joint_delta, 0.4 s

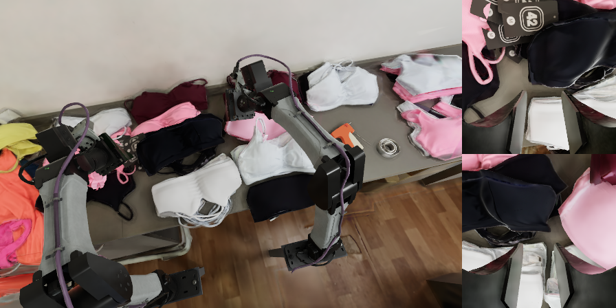R joints 15 116 108 -42 -16 17, 480 -66 178, 53 43 -73, 19 -90 -39, 36. L joints 17 95 82 -41 22 -7, 403 307 174, 63 -19 -75, 17 -91 38, 41. Camera 51 31 802, 42 -10 -90, -22 -97 0

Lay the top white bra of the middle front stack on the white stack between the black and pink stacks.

R537380353473545545503 L510435434434523547506
